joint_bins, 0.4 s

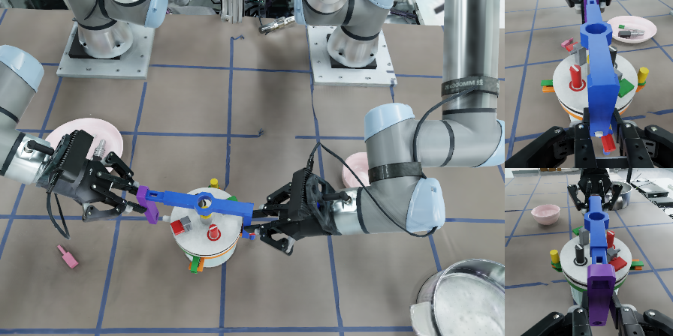R joints 76 -71 110 -120 -36 -103, 587 -158 170, 10 81 -57, 99 -12 0, 26. L joints -88 -122 -91 -73 38 -250, 617 52 151, -13 -79 -60, -99 17 -1, 27. Camera 876 14 801, -50 5 -86, 1 100 5

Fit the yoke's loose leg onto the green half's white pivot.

129 129 128 126 128 130 1 128 128 128 128 128 128 1
